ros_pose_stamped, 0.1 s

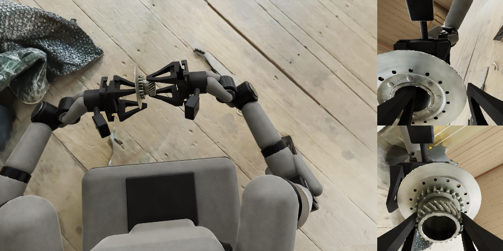R 372 1 353, -2 100 -1, 51 2 86, 47. L 352 32 330, 1 -100 1, -50 -1 -86, 57. Camera 147 -33 971, 19 -8 -98, -8 -99 6
right_pose: {position: {x: 0.3720, y: 0.0008, z: 0.3529}, orientation: {x: -0.184, y: -0.688, z: -0.675, w: 0.192}}
right_gripper: {position: 0.0472}
left_pose: {position: {x: 0.3519, y: 0.0316, z: 0.3299}, orientation: {x: 0.187, y: -0.680, z: 0.686, w: 0.181}}
left_gripper: {position: 0.0569}

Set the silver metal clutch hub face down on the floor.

right_pose: {position: {x: 0.3752, y: -0.0061, z: 0.3601}, orientation: {x: -0.176, y: -0.685, z: -0.683, w: 0.183}}
right_gripper: {position: 0.0010}
left_pose: {position: {x: 0.3512, y: 0.0379, z: 0.3267}, orientation: {x: 0.192, y: -0.679, z: 0.684, w: 0.183}}
left_gripper: {position: 0.0582}
